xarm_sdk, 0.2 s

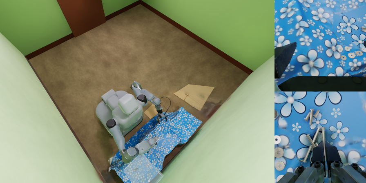R 385 98 30, 3 34 -94, 100 -10 0, 3. L 295 320 108, 77 -26 -59, -29 -96 4, 101. Camera 440 -253 1860, -36 31 -88, 66 76 0
right.set_servo_cartesian([385.5, 98.0, 30.3, -179.8, -20.1, 84.3])
right.set_gripper_position(29)
left.set_servo_cartesian([294.6, 320.4, 108.3, 175.8, -53.8, -13.2])
left.set_gripper_position(850)

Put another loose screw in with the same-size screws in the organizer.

right.set_servo_cartesian([387.9, 87.5, 61.9, -179.9, -20.3, 84.4])
right.set_gripper_position(13)
